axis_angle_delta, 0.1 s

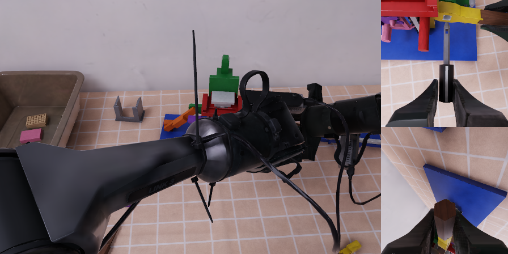R 450 -155 74, 51 56 -65, -85 19 -49, 18. L 354 -72 97, 50 -5 -87, -11 -99 0, 17. Camera 14 18 543, 68 2 -73, -1 -100 -3

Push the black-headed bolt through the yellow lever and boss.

right position: 0.0 0.0 0.0; rotation: -0.50 -0.69 0.52 0.1; gripper: 0.4
left position: 0.1 -0.1 0.1; rotation: -0.82 -0.36 -0.44 0.4; gripper: 0.2
